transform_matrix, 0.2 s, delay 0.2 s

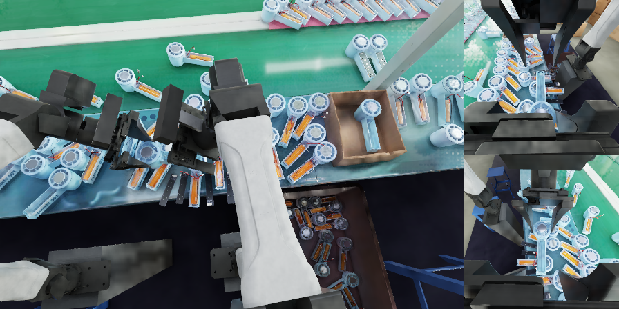R 251 -129 176, 11 68 -73, 99 -17 -1, 72. L 272 -7 138, -16 -80 -58, -98 18 2, 56. Camera 71 -192 671, 32 -3 -95, -10 -100 0
right matrix: 0.132 0.985 0.110 0.251 0.715 -0.171 0.678 -0.129 0.686 -0.010 -0.727 0.176; gripper: 0.072
left matrix: -0.092 -0.984 -0.155 0.272 -0.573 0.180 -0.800 -0.007 0.814 0.016 -0.580 0.138; gripper: 0.056

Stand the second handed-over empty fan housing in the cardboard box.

right matrix: 0.133 0.985 0.109 0.253 0.716 -0.172 0.677 -0.110 0.686 -0.012 -0.728 0.144; gripper: 0.074
left matrix: -0.092 -0.984 -0.155 0.272 -0.573 0.180 -0.800 -0.007 0.815 0.015 -0.580 0.138; gripper: 0.040
